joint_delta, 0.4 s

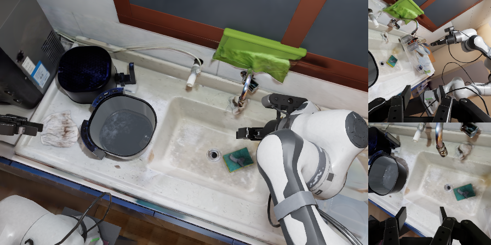R joints 24 -30 -13 -144 23 127 -19, 425 -140 354, 14 45 -88, 34 -86 -39, 60. L joints -11 -67 62 -144 -18 85 35, 231 390 450, 22 -94 -28, -42 -35 84, 51. Camera 87 -59 1193, 35 12 -93, 32 -95 0

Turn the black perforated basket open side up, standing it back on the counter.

R575663458628622453398501 L438485591535451416503499
